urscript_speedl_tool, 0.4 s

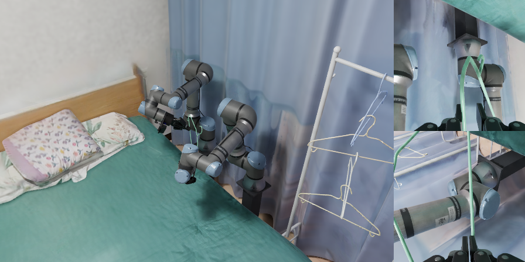R -51 1204 1704, 90 43 -11, -33 82 47, 5. L -8 1277 1514, 21 37 91, -97 -3 24, 20. Camera 1598, 0 58 81, 100 0 0

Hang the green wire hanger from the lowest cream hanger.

speedl(in_tool([0.000, 0.000, 0.000, 0.00, 0.00, 0.00]), a=5) # right
rq_move(246) # right
speedl(in_tool([0.001, 0.000, 0.000, 0.00, 0.01, 0.00]), a=5) # left
rq_move(255) # left
